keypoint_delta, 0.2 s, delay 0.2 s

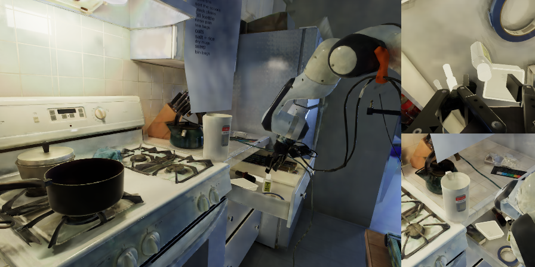R 376 383 1033, -18 96 23, -79 0 -61, 59. Camera 514, 1 21 98, 100 -7 0

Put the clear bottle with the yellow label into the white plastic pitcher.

R494526507503499503496499498
